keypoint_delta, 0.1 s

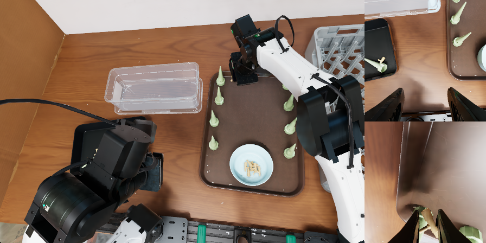R 41 710 449, -29 93 22, 13 27 -95, 17. L -170 504 128, 8 87 49, 99 0 -16, 43. Camera 754, -18 91 39, 98 19 0

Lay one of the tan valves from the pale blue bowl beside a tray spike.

R501503501502504487499497512 L500500500504500499495500501
